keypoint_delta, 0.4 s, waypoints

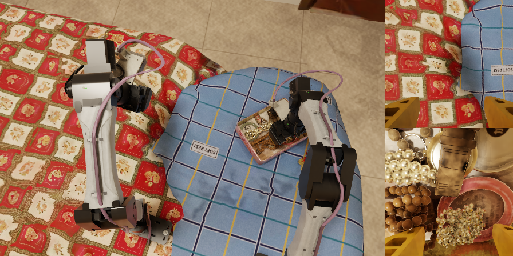R 310 1027 409, 1 100 0, 90 0 44, 62. L -153 747 411, 17 88 45, 94 -1 -34, 58. Camera 1070, 0 92 39, 100 0 0

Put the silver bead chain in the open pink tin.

R500463487507503517508498490 L500500500496500502504500499
